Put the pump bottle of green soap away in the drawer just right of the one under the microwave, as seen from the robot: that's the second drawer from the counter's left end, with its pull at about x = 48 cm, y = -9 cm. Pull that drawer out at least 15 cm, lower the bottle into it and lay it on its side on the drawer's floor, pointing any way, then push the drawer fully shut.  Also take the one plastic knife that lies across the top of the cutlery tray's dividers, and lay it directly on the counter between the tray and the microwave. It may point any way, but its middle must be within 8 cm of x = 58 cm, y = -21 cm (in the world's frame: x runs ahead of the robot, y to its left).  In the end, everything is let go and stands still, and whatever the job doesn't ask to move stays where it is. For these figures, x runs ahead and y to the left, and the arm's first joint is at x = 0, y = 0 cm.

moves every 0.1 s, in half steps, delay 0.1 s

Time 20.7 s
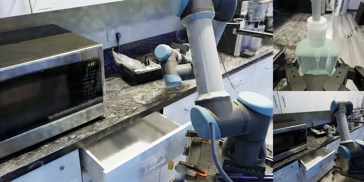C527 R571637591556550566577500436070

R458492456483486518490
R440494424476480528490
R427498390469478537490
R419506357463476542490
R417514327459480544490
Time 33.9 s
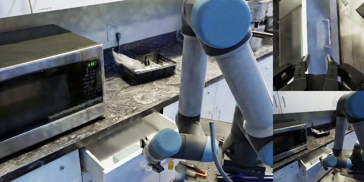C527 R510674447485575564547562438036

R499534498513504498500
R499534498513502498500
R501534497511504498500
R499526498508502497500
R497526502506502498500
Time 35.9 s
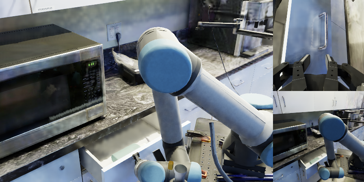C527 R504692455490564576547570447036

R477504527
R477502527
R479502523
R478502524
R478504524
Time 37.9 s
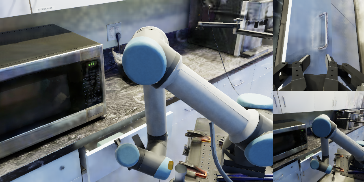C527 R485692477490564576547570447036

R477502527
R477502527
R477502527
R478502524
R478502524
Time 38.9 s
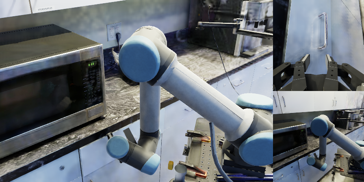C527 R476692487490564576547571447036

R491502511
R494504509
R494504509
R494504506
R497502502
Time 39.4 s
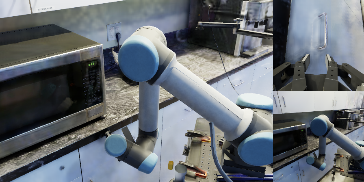C527 R475692489490564576547571447036

R504500495
R508498490
R511496488
R510488486
R512480485
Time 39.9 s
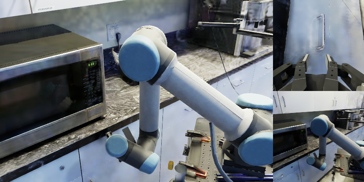C527 R476691487490564576547570446036

R512474482
R512474482
R512474482
R508482490
R504490495
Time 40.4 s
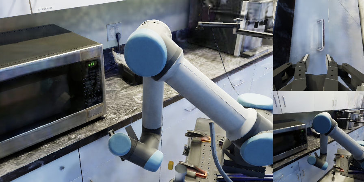C527 R479687484490564576547570446036

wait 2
R501492502
R506478506499502496500
R516458513498502489500
R529436522496502483500
R542418527494502477500
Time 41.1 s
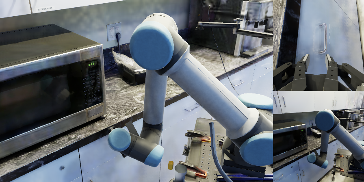C527 R481682485494565576549568446036

R558406529492502474500
R575398527491502472500
R594396522490502471500
R608398515489502469500
R620404507488502467500
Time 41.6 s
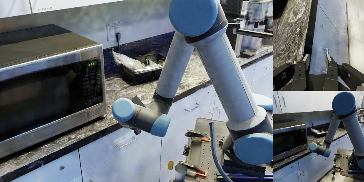C527 R497660490509570571561553441036

R630412500486502468500
R633426491485502469500
R633438484484504472500
R626452476485502474500
R612464474486502478500
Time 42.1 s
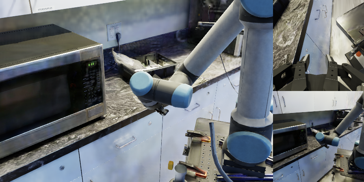C527 R526643489528573563570529435036

R592476475489502483500
R570484480491502487500
R544492487494500492500
R520496494
R504500499
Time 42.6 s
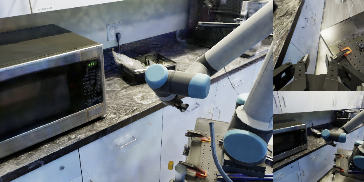C527 R543638484536573557572516433036

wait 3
R496500505
R482494517497504499500
R463488534496508501500
R442482558492512503500
R426478580491514504500
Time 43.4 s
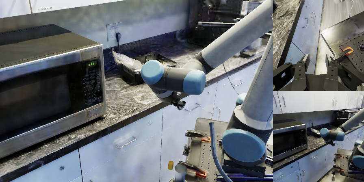C527 R539637488538575555570515430036

R414474602487516506500
R408474626486520504500
R410478646484522506500
R414482667484524508500
R424486682483524511500
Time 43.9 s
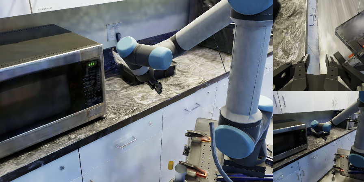C527 R520631514542581541559510420036

R435492699483524511500
R452498710485524510500
R471506714486524512500
R492512712487524513500
R509518705487522513500
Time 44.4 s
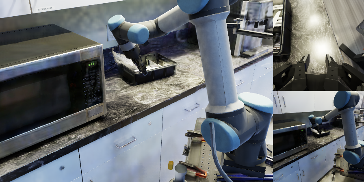C527 R509630564539589522540505409036

R524522695487520513500
R535524679489518512500
R543526659492518513500
R546526635495516511500
R543524608496512508500
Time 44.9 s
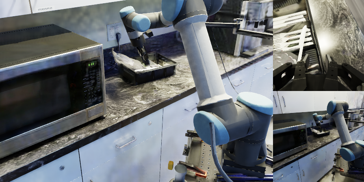C527 R515634600533594510527501404036

R536520579496508505500
R522514548498506504500
R512508521
R502504506
hold
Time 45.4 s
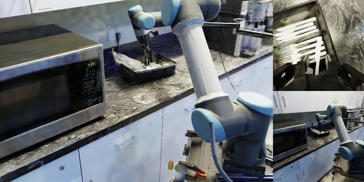C527 R521637613530595507522500402036

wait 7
R506512501500504500491
R508522502500508500491
R513532501500510500491
R512534499497510499500
R510528501497508499500
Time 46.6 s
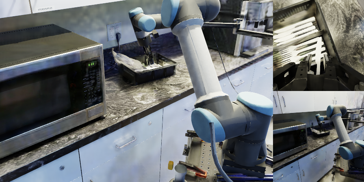C527 R523641614530595505517500401027

R510528501
R510528501
R510534501
R507526500
R506520498
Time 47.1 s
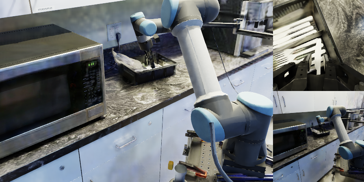C527 R524647614531595504515499401027

R506518498
R504516499500500500473
R504510499500500500473
R502504499500500500474
R501504497500500500487
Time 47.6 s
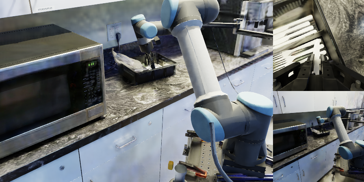C527 R525649614530595504514500401013

R501502497500500500487
R501502497500500500487
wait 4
R501488494
R501476494
R501466494
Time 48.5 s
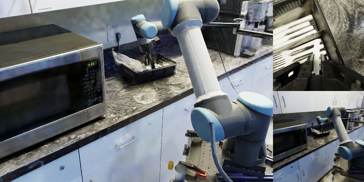C527 R525648614531595504514500401013

R501464494
R499460496
R499456496
R499456496
R499460496
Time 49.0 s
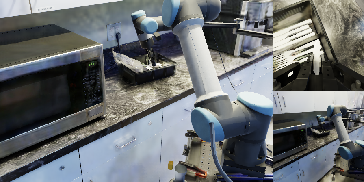C527 R526643613531595503514499401013

R497472499
R498482501
R497488502
R497490499
R497490499
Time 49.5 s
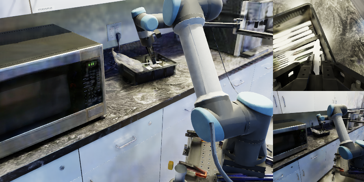C527 R526640613531595503514499401013

R497490499
R498494501
R498496501
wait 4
R491496489500492500490
R471488464499476503490
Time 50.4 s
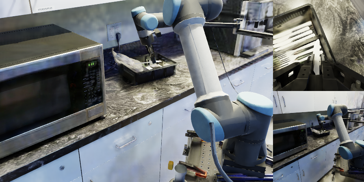C527 R525639613530595504515500401013

R446478430501452504490
R431474399501434504490
R429474386502428503490
R442478395501436502490
R464486423501456502490
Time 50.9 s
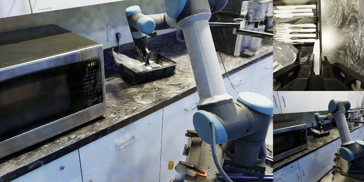C527 R513634595524596516553501415013

R485496462500480500490
R497502488
R500504500
R502504499
R502504499
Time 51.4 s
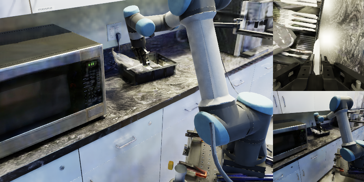C527 R510632588521596520564502423013

R502506499
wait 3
R486516483498492501490
R452546438494470502490
R412582378491442504490
R389604329489420505490
R393604307491414504490
R418588319492422503490
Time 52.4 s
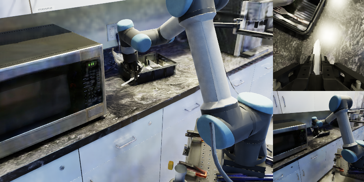C527 R495647566512597520587500451013

R450556370495446503490
R478522438498476504490
R492500484
R497494499
R498494501
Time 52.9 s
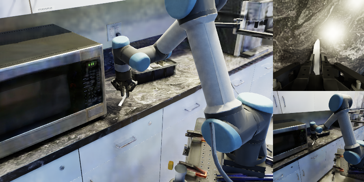C527 R486658545504598519598500479013

R498494501
R498496501
hold
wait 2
R500510500
R500520500
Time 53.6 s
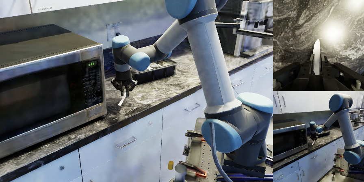C527 R486657545504598519598500479013

R500528500
R502528499
R501524497
R502520496
R501516497499500498523
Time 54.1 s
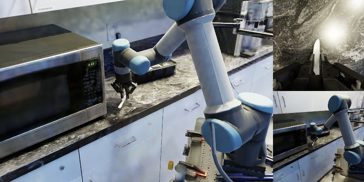C527 R486661545503598520598501479013

R503512498499500498523
R502510499499500498523
R502508499499500498513
R502506499
R503506498
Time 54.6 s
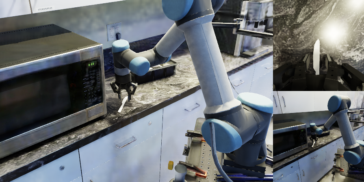C527 R486662545504598520598500479036

R502504499
R502504499
hold
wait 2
R500488500500500500507
R500476500500500500507
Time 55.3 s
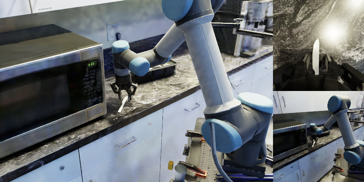C527 R486662545504598519598500479036

R500466500500500500506
R499470503
R500468500501500502517
R502466499501500502517
R504460495501500502516
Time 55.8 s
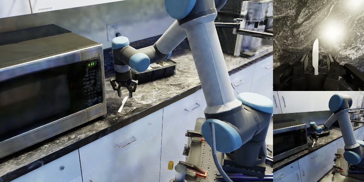C527 R487657544505598519598500479049

R505460497
R505460497
R506460494
R502470496
R502482499
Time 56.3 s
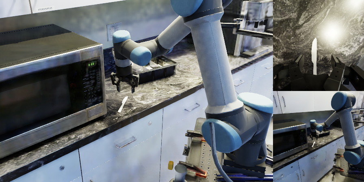C527 R488650543504598519598500479059

R500494500
R500494500
R500494500
R498494501
hold
hold
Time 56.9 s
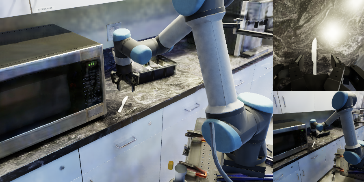C527 R488649543504598519598500479059

hold
hold
hold
hold
hold
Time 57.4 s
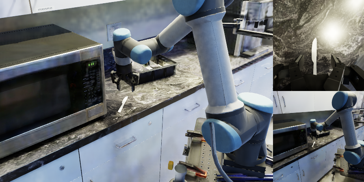C527 R488649543504598519598500479059

hold
hold
hold
hold
hold
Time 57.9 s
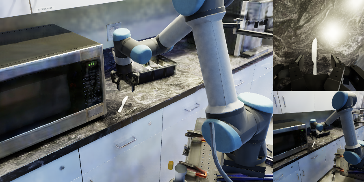C527 R488649543504598519598500479059

done
